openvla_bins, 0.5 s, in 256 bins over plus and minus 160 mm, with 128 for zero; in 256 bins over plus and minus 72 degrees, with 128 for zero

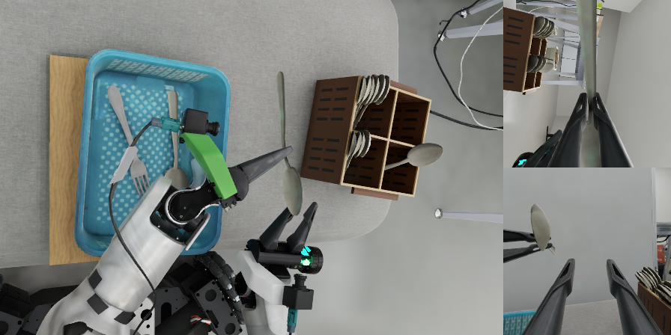R 71 61 619, 42 -80 -42, 84 17 52, 30. L 35 -21 567, 83 -44 35, 35 -8 -93, 7. Camera 716, 48 4 -88

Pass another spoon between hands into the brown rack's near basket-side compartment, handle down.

116 128 121 137 128 129 192 128 128 128 128 128 128 0
